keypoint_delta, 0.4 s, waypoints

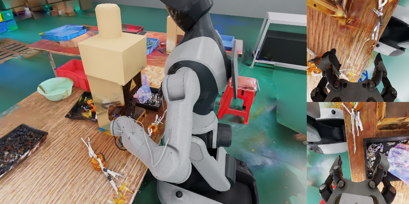R 100 804 1082, -23 85 -47, -90 -1 44, 99. L -113 826 657, 7 92 39, 100 -7 -1, 103. Camera 951, 1 63 78, 100 -1 0

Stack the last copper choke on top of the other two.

R500500500496500502504500498 L594521600520500469521492538
